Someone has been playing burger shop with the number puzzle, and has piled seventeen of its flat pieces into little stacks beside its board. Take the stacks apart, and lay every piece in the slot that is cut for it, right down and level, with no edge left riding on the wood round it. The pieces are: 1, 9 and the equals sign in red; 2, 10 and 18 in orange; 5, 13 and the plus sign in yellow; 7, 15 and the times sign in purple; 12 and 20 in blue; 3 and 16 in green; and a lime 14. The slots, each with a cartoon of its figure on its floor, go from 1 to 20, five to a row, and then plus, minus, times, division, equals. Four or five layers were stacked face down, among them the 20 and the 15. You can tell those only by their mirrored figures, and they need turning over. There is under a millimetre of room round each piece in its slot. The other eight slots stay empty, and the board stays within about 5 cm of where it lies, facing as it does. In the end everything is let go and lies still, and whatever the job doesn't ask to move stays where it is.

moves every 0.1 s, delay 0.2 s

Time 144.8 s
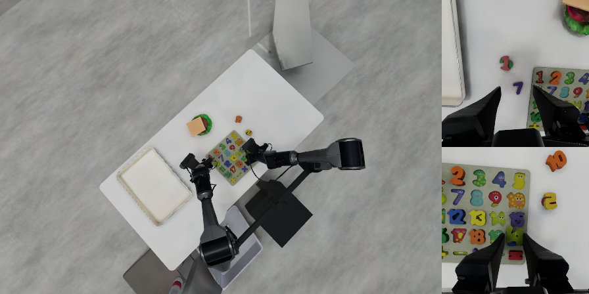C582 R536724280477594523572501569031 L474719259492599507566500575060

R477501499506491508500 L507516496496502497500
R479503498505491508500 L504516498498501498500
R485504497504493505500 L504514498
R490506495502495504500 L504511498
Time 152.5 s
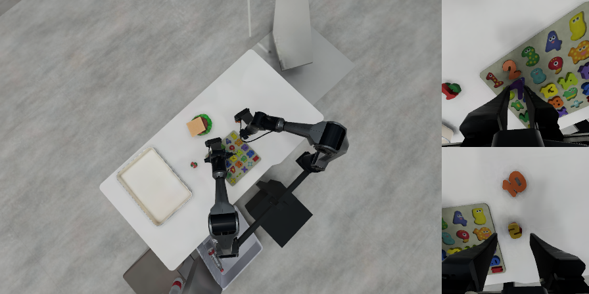C582 R538723307500600501585500552059 L496728272499600501597501522026

L503503501
L502502500
L502501500
L502501500
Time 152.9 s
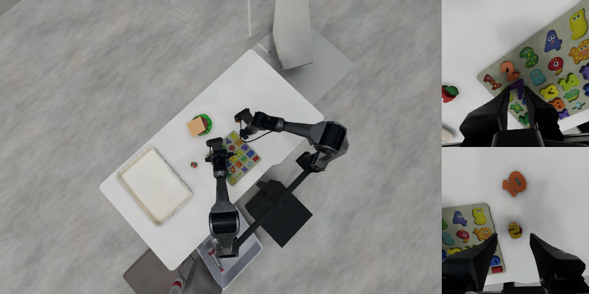C582 R538723307500600501585500552059 L497729273498600501598501521026

L502501500
L502501500
hold
hold
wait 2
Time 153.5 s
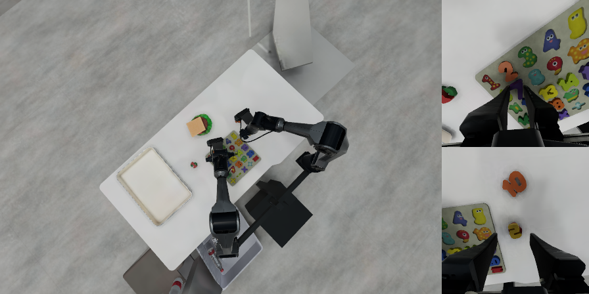C582 R538723307500600501585500552059 L497730273498600501598501520026

R503506499499500499495 L501503499501498500500
R505512499499500499495 L501505498501497501500
R505512499499500499492 L501505499501497501500
R503512500500500500492 L501503500
R499510501501500501494
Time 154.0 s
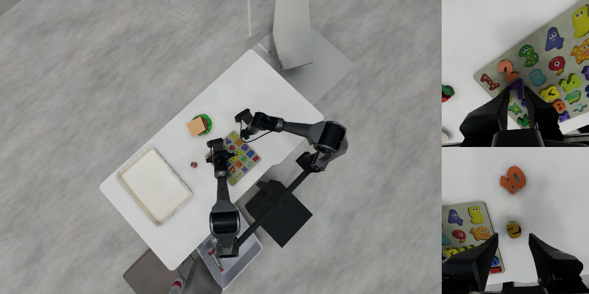C582 R539725307502600499585499552054 L497731272498600501597502523026

R498508501
R498506501 L500500501
R498506501
R498505501 L500500500500500500514
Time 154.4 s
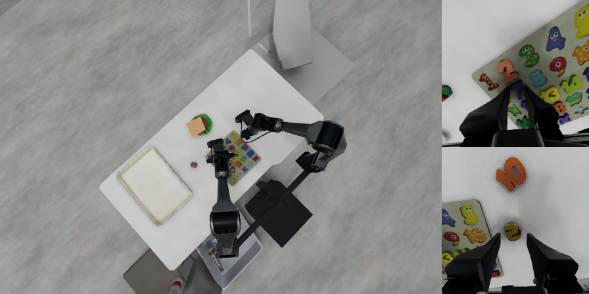C582 R540728306503600499585498552047 L497732272497600502597502524026

R498504501
R499502500 L501500501500500500496
L502501501500500500492
L504501501500500500495
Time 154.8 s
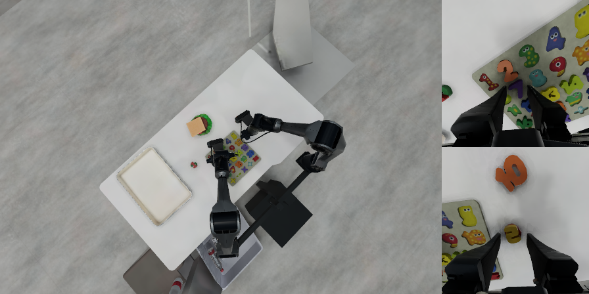C582 R540730306502600499585498552047 L497732272497600502597502524036

R498500501 L504500501
R498500501 L502499501501500500504
L500499501
R499500500500500501495
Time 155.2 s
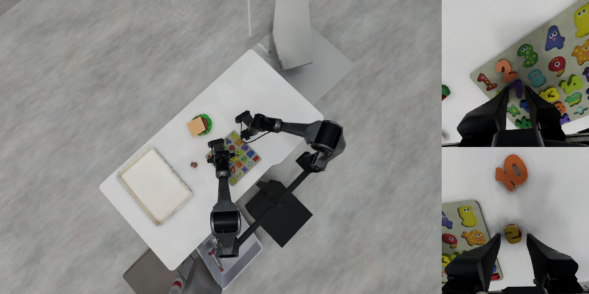C582 R540730306502600499585499552047 L498732272497600502597502524030

R500500500500500500495
R500500500500500500492
R500500500500500500492
R500500500500500500492
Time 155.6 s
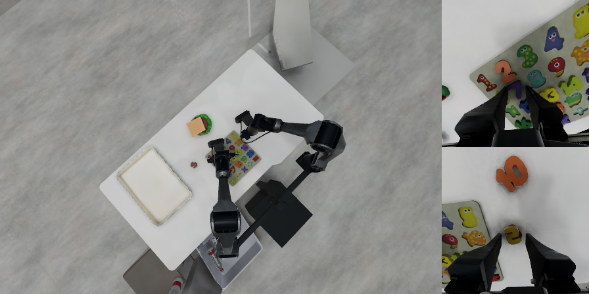C582 R539730306501600499585499552041 L498732272497600502597502524032

R500500500500500500492
R500500500500500500492
R500500500500500500492
R500500500500500500492
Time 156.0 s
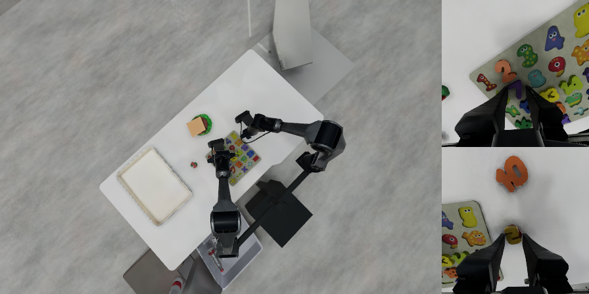C582 R539730306501600499585499552029 L498732272497600502597502524032

R500500500500500500495
R500500500500500500495
R500500500500500500506
hold
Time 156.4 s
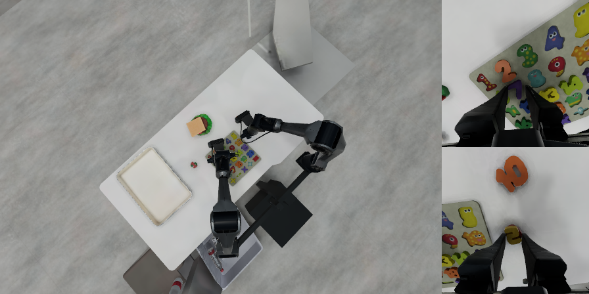C582 R539730306501600499585499552028 L498732272497600502597502524032

hold
hold
R500491500500497500500 L500491500
R500482500500494500500 L500483500
R499476501501486501500 L502474496499497497500
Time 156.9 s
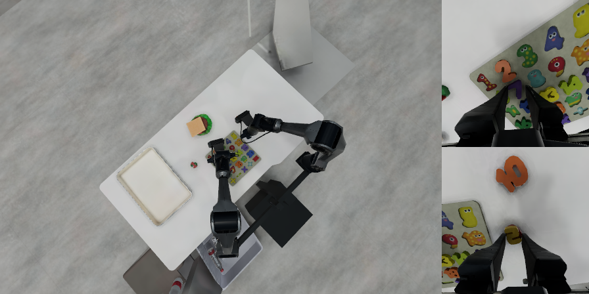C582 R539730306501600499585499552028 L498732272497600502597502524032

R497472503502480502500 L504468492498495494500
R494477508506477504500 L509475486497490489500
R493483513509477506500 L512484482496486485500
R491488517512478507500 L515492480496484483519
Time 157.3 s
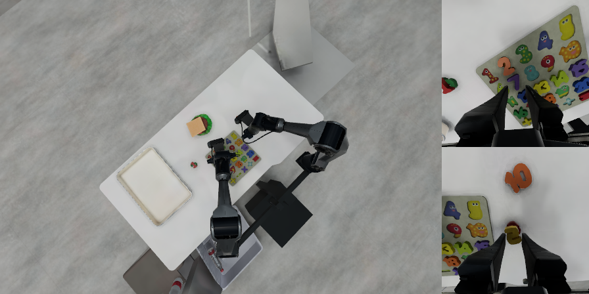C582 R540725307501600500577499564028 L499724271500600502596499526032

R490491518513478508500 L516496478495483483519
R489492518514478509500 L517494480495482482509
R489491517514478509500 L517493482496482482500
R488490516514479509500 L518491484496482482500
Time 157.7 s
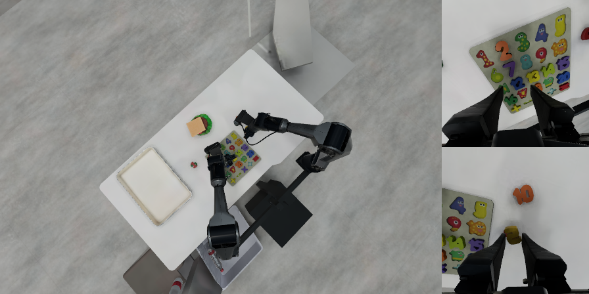C582 R538723311493599510560496580028 L503721265516599501589485542051

R488489515515479508500 L517490485496482482500
R488487514515479508500 L517488488497482482500
R488486512515479508500 L517487489497482482500
R487485510515478507500 L516486490497482482500
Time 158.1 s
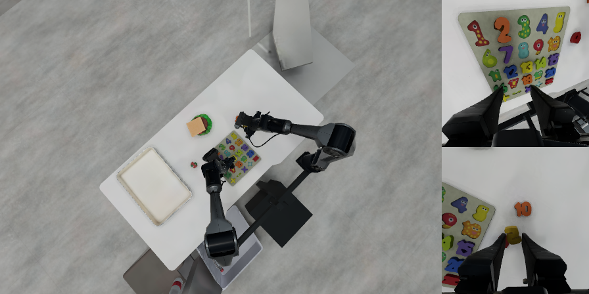C582 R535721315482596521540488591028 L508718260534594503575471560051

R487485509515478507500 L516485492497482482500
R487485507515478507500 L515484493497482482500
R487484505515479507500 L514483494497482482500
R487483503515479507500 L513483496498482482500
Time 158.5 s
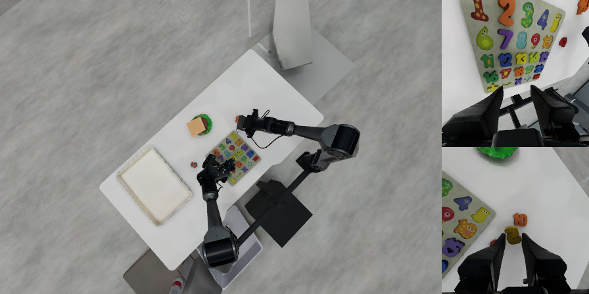C582 R531719318470591529519476595028 L512714257549587509555461574051

R487482502515479507500 L512482497498482482500
R487482500516478507500 L510481498499482482500
R487481498516478507500 L509480500499482482500
R487481496515479507500 L507480501499482482500
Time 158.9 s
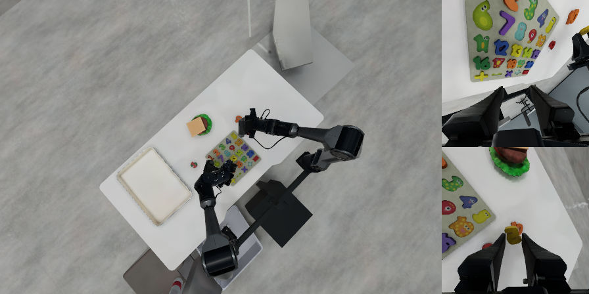C582 R528716318457584533498462593028 L515709256560577519531455584051

R488480495515479507500 L506479502499482481500
R488480493515479507500 L506478502500483481500
R489480491516479507500 L506478502500483481500
R490480489516479508500 L510476502500484480500
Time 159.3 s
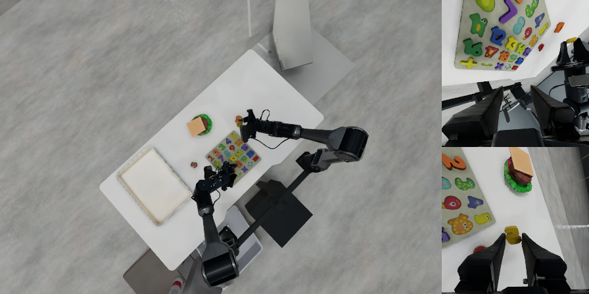C582 R524712316444576534479448583028 L517703256567566533505452588051

R490480488516479508500 L512475502501484480500
R491480486516479508500 L518473501501486478500
R491479484515479508500 L522472501501487477500
R493479482515480508500 L522474500501489478500
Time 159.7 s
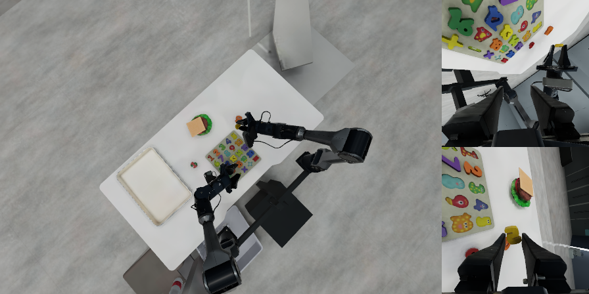C582 R521708312432567530465435567028 L519696256571553547478454586051

R494480480515480509500 L522475499501490480500
R495480478515480509500 L516482499500494486500
R496480477515480509500 L510489500500498491500
R497479475515480509500 L505494500500500495500
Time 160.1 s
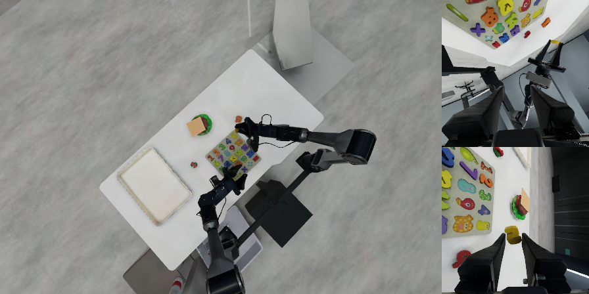C582 R520704306422558523456423547028 L525689256573539557458460581051

R498480473515479510500 L504496500500501497500
R500480472515479510500 L504496499500501497500
R501480471515479511500 L504496499500501497500
R503480470514480511500 L504497499
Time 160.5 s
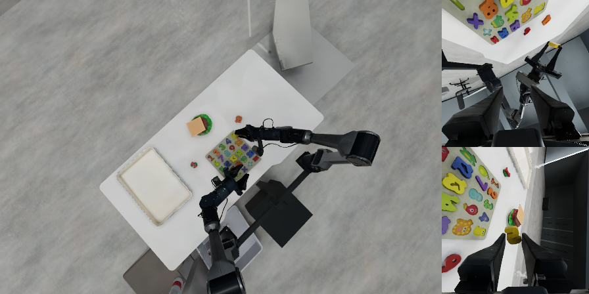C582 R519700298414549512455414524028 L526688256573536558455461580051

R505481469514480511500 L503498500
R507481468513481512500
R509481467513480512500
R511481466513480513500
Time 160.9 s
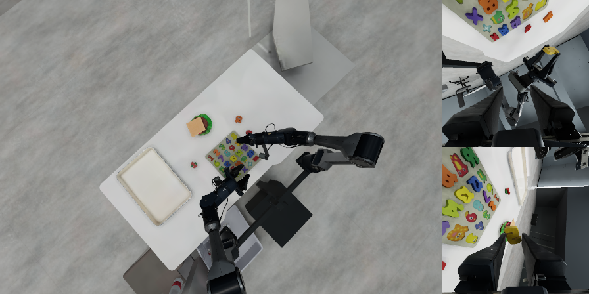C582 R520696288408540498460408500028 L527687256574535558455462581051

R512481465513480513500
R515481464512481514500
R516482465511482514500
R512486475508487511500
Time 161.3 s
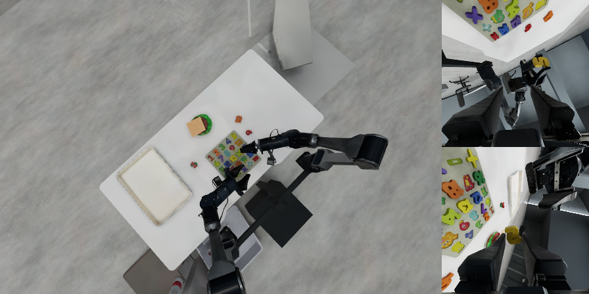C582 R523691277406530481474406479028 L527687256574535558455462581051

R511487479507489510500
R511488480506490509500
R511488481505490508500
R510489483504491508500
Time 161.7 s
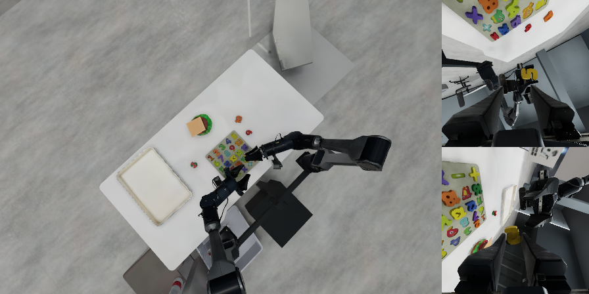C582 R527688268408522469488406468028 L527687256574535558455462581051

R507491489503494506500
R506492491503495505500
R506493492502496505500
R506493492502496505500
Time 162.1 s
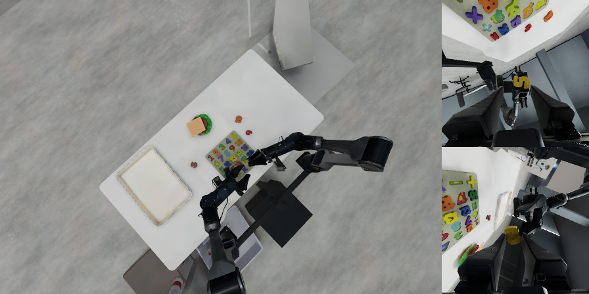C582 R530686263409518462497407463028 L527687256574535558455462581051

R506493492502496505500
R506493492502496505500
R506493492502496505500
R505493494502497504500
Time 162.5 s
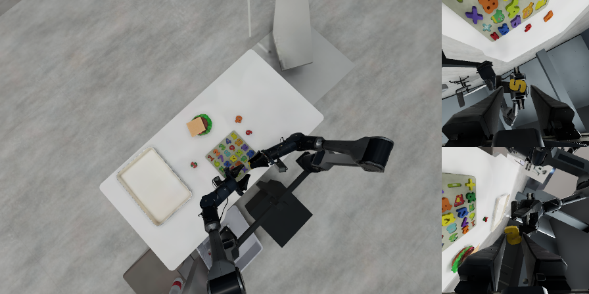C582 R531685261411516458501408461028 L527687256574535558455462581051

R503494497501498503500
R502495498
R501496499
R501496500
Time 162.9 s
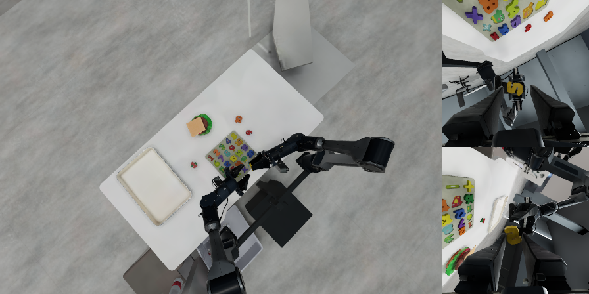C582 R532685259411515456505409460028 L527687256574535558455462581051

R501496500
R501497500
R500498500
hold
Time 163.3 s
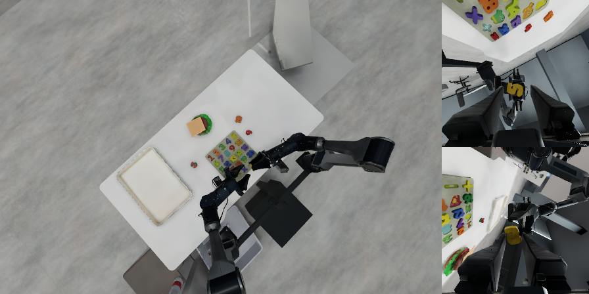C582 R532684259411514456506409460028 L527687256574535558455462581051

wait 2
L504499502
L508499504501499499500
L509499505
L505500504
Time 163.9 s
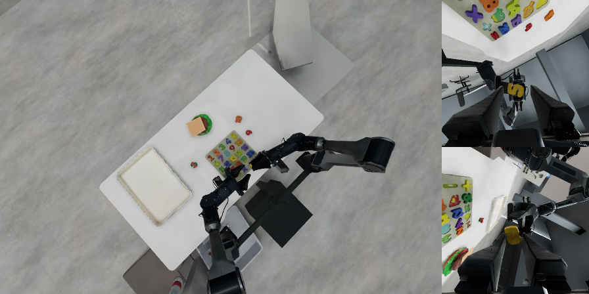C582 R532684259411513455506409460028 L528687256575534557455463581051

L504501504
L504502504
L505501504
L503501504
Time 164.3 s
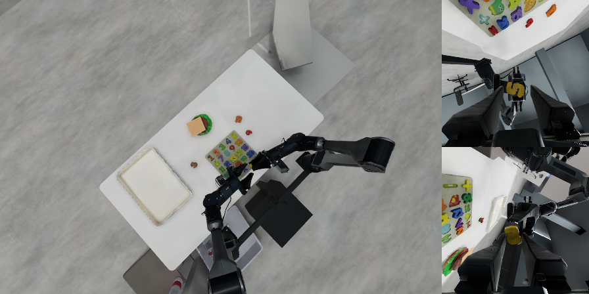C582 R532684259411513455506409460028 L531686257575533558453463581051

L502500504
L501500504
L500499504
L499499503
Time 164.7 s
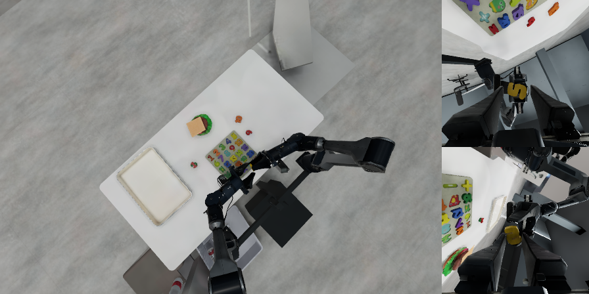C582 R532684259411513455506409460028 L532686258575533558454464581051

L498500503
L498500503
L498500502
L498500502501499501495
L499499501501499501495
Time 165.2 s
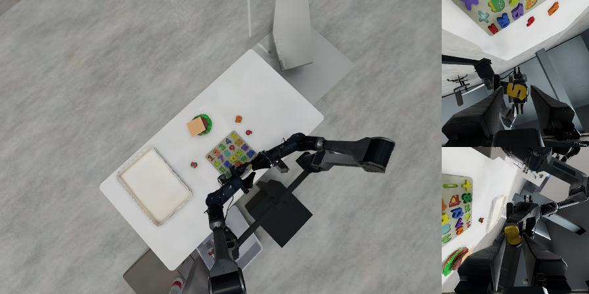C582 R532684259411513455506409460028 L533686258574533558453463581051

L500499501501500501492
L500500500501500500492
L500499500501500500492
L500499499500500500492
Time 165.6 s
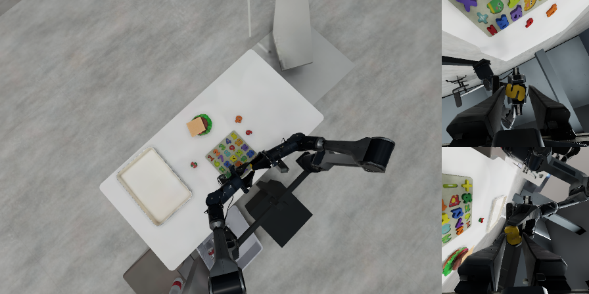C582 R532684259411513455506409460028 L532687259573534559453463580042

L500500499500500500492
L500500499500500500492
L500500499500500500495
L500500499500500500495
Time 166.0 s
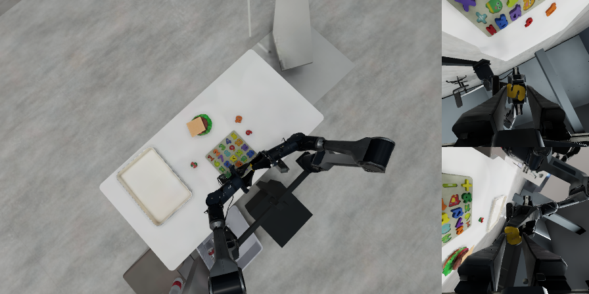C582 R532684259411513456506409460028 L532686259573533559453462580036

L500500499500500500506
hold
hold
hold
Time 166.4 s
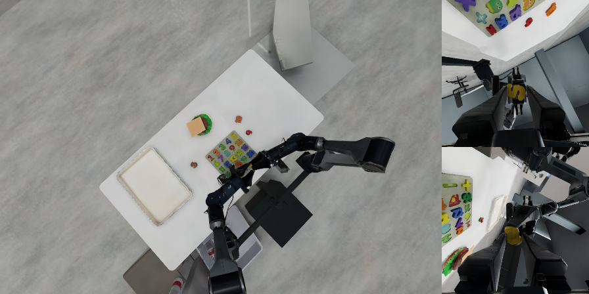C582 R532684259411513456506409460028 L532686259573533559453462580036

R500500500500500500514
R500500500500500500514
R500500500500500499508
hold
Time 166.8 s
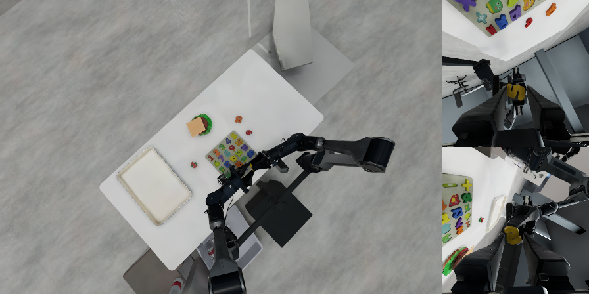C582 R532684259411513456506409460036 L532686259573533559453462580036

hold
hold
R507499506 L495502499501502502500
R514497511500501500500 L490504498502504505500
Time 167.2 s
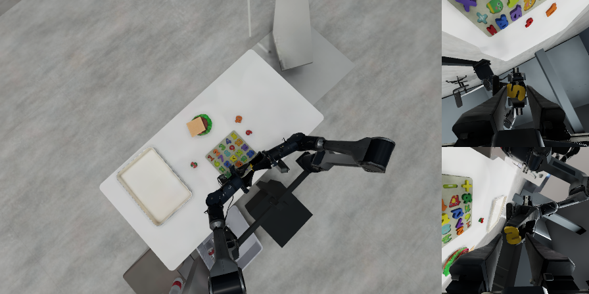C582 R533684259411514455506408460041 L532687259574533559453462580036

R508500524500507498500 L492507502505508510500
R500504532499512495500 L496509507508511514500
R497506526499511495500 L499508507506509511500
R492508531499514493500 L500509508506509511500
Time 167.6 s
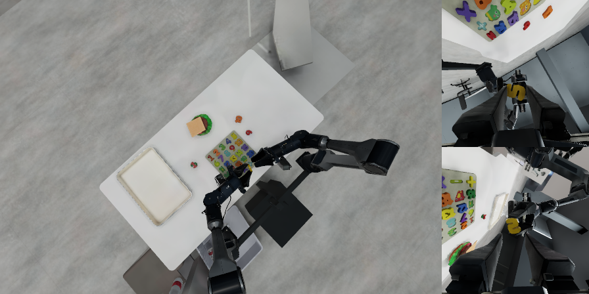C582 R535683264410515460504409459041 L530687259573536557459457580036

R487507536499516493500 L501510509507510513500
R487505535499516494500 L501510509506509512500
R487505539498517494519 L501511510507510513500
R488507542497519493519 L500513512507511514500
